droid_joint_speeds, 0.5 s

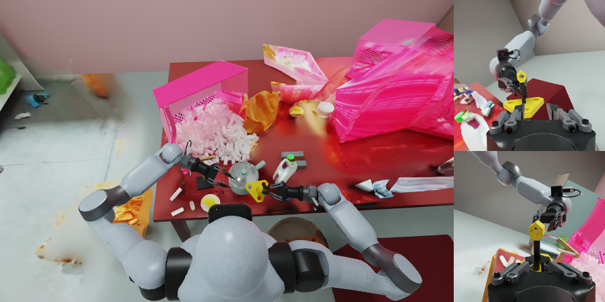R joints -79 22 30 108 45 28 -60, 351 -151 256, 21 97 -12, 91 -14 40, 11. L joints -7 -44 49 -88 -51 -26 69, 375 -38 281, -42 -87 -25, -77 49 -41, 37. Camera -115 19 1256, 56 -4 -83, -6 -100 0

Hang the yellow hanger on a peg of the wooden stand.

[0.56, 0.25, -0.37, -0.06, -0.21, -0.15, -0.20, 1.00, 0.00, 0.00, 0.00, 0.00, 0.00, 0.00, 0.00, 0.59]
